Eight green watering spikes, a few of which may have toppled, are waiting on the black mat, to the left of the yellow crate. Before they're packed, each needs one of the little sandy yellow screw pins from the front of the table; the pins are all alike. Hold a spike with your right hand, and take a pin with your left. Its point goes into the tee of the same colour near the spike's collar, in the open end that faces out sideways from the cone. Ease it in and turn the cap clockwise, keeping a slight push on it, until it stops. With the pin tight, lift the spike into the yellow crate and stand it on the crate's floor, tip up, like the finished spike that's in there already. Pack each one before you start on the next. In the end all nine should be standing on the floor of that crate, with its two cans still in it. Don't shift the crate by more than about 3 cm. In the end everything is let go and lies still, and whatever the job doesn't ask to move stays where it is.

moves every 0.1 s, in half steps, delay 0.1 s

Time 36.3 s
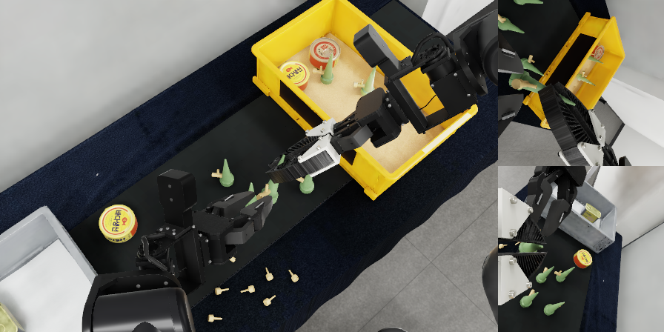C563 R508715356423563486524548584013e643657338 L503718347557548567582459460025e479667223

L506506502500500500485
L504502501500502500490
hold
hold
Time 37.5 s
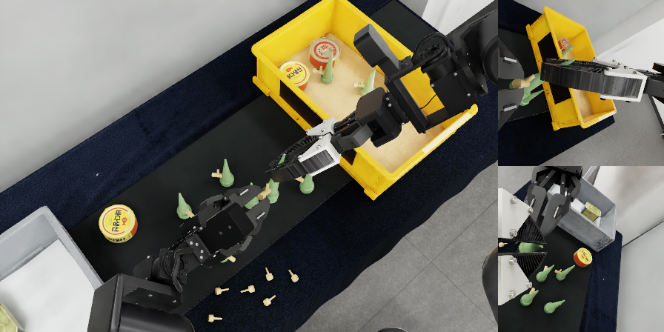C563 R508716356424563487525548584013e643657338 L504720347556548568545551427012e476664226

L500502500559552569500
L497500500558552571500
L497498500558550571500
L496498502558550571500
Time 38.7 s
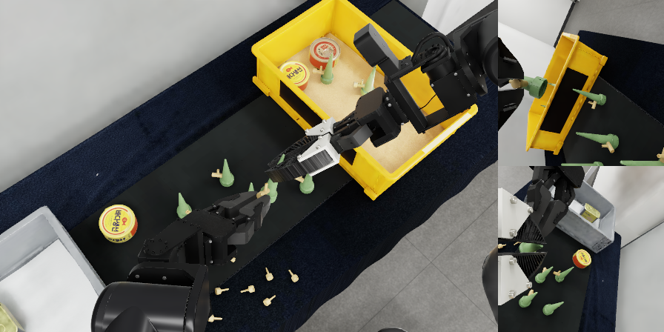C563 R508715356423563486524548584013e643657338 L503720347557547567418538543012e466653227

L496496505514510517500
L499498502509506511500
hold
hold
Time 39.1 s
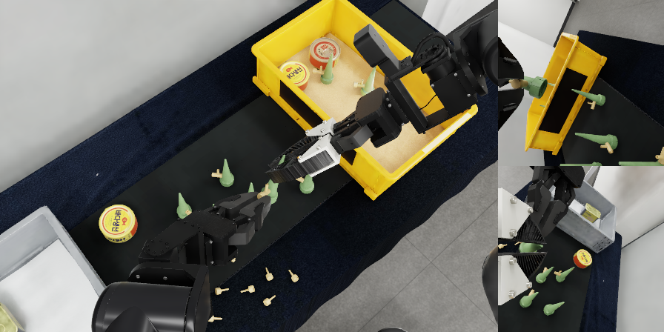C563 R508715356423563486524548584013e643657338 L503720347557547567418534546012e466653227

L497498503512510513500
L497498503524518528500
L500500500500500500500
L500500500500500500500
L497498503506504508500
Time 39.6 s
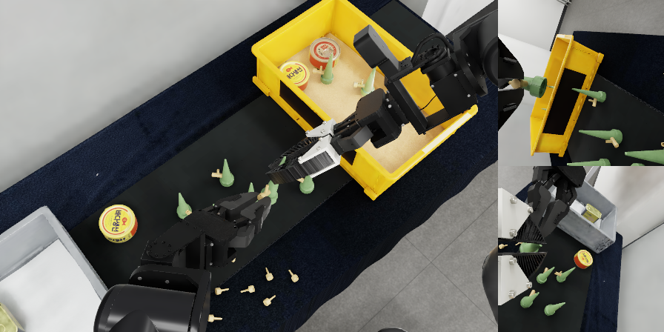C563 R508716356424563486524548584013e643657338 L503720347558547567419525552012e465653227

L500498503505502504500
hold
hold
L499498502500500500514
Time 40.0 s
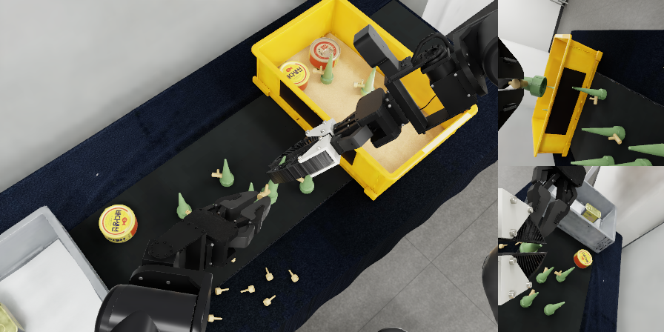C563 R508716356423563486524548584013e643657338 L503720347557547567419522554012e466653227

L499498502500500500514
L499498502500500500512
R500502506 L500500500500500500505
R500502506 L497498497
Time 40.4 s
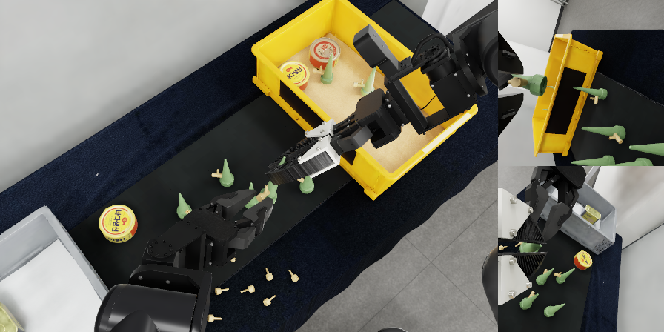C563 R508715355423563486524548584013e643657338 L503720347557547567419522554024e465653227

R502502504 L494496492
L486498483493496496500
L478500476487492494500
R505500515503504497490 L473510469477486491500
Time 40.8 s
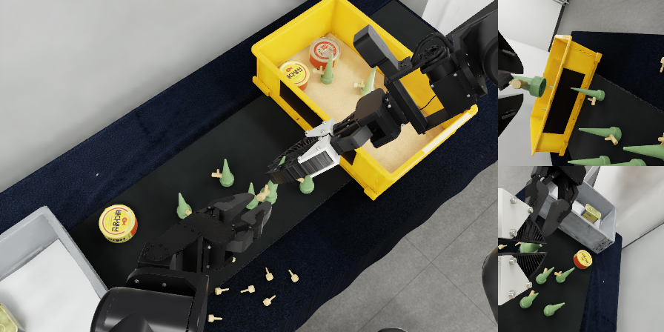C563 R508715356423563486524548584013e643657338 L502720345557548566418525552025e465652226

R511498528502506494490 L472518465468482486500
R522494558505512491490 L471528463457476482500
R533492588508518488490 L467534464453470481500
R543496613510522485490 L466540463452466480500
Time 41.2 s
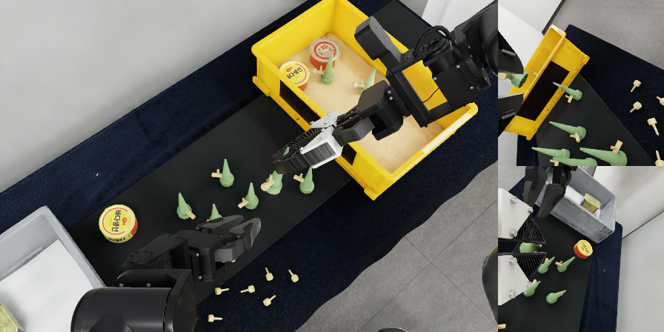C563 R511716363426567492532544584013e642656339 L497725337554559561416546529025e463650225

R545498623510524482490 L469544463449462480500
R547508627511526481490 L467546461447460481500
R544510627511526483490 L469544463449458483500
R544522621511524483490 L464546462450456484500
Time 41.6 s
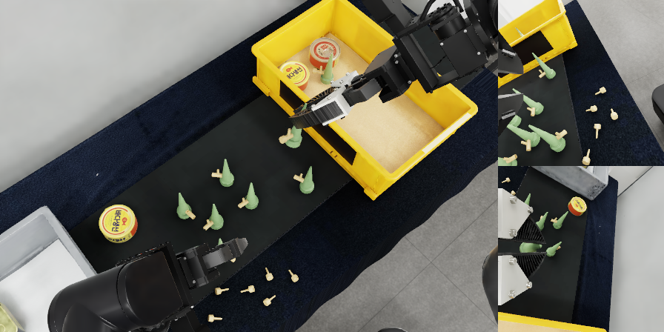C563 R520717387436576510551532580013e640653343 L491734329547572550422561486025e464650229

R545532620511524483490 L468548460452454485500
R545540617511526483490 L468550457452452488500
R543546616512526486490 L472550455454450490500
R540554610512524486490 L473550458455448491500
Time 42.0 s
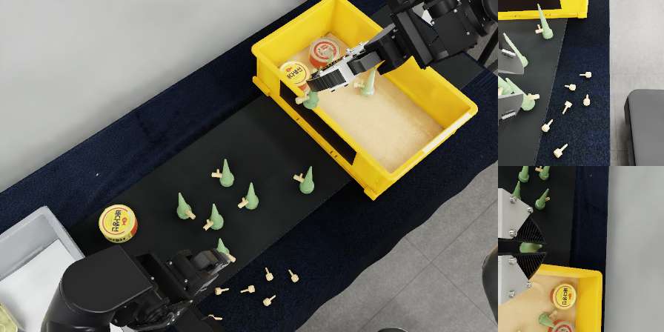C563 R531725415450582529569517570013e634653346 L483745320538585536443552436025e468654231

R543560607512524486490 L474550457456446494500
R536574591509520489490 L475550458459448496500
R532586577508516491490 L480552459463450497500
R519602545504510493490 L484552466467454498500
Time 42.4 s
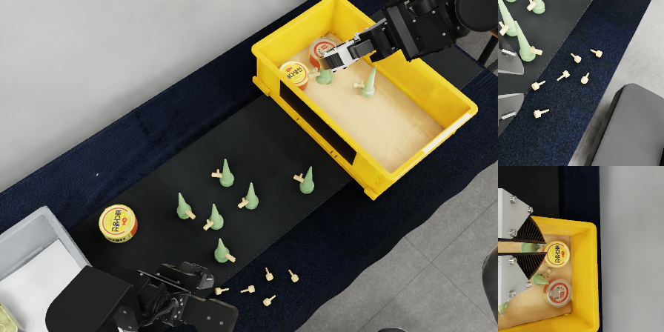C563 R538737433461582541579507561013e627654347 L478754312531592523471532410025e471659229

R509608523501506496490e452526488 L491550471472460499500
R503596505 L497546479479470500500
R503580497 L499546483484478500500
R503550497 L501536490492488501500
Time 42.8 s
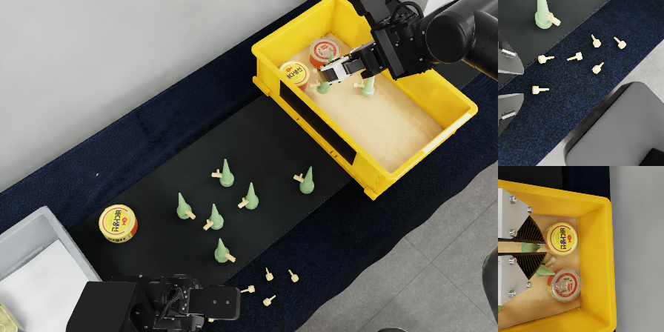C563 R540758438465583544581504558013e619658345 L476764307526596513497514401025e475663229

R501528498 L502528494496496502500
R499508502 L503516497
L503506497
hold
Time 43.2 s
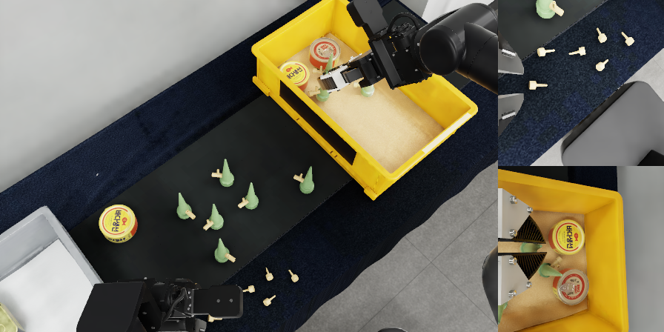C563 R541761437465583544581504558013e617659345 L476768307525596512499512401025e477664231

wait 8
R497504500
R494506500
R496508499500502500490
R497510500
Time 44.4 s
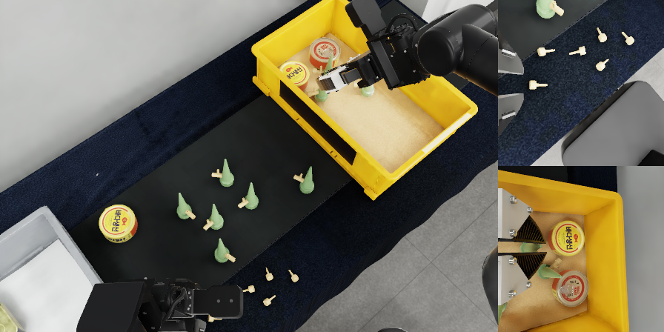C563 R540762437465583544581504558013e616659345 L476768307525596512499512401025e477664230

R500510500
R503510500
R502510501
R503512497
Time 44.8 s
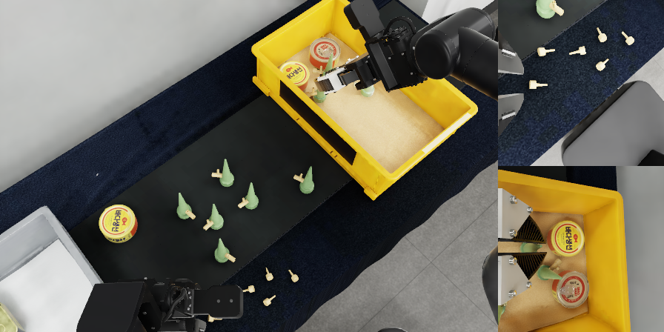C563 R539763438465582544582504557013e615659344 L476768307525596512499512401025e477664230

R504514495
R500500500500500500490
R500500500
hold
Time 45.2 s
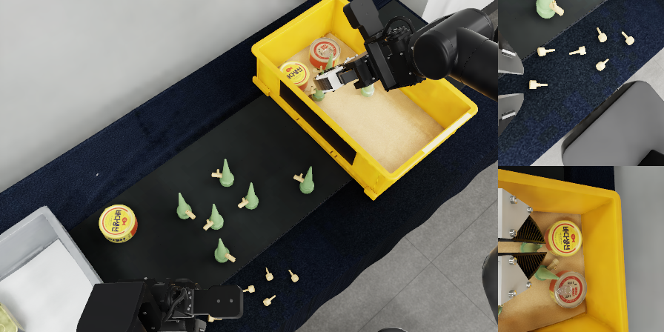C563 R538763439464582545582504557013e614659344 L476768307525596512499512401025e477665231

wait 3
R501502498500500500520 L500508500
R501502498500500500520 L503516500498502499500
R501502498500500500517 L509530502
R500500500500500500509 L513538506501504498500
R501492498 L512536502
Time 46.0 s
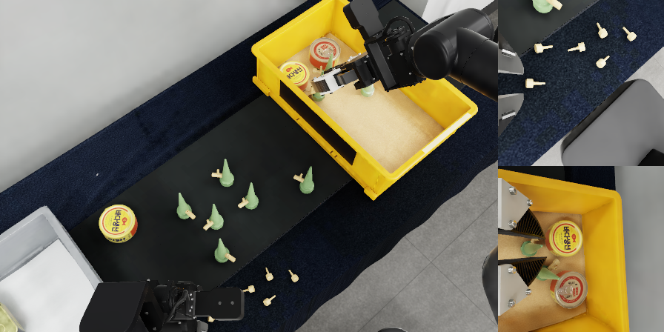C563 R539763438464582545582504557029e615659344 L477772307525596511498512401025e478665234

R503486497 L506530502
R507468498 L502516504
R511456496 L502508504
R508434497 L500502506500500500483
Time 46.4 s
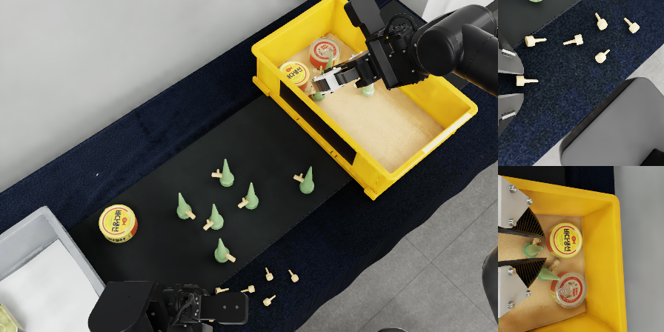C563 R539759437464582544582504557031e617659344 L479777306526596510497512401025e481665239

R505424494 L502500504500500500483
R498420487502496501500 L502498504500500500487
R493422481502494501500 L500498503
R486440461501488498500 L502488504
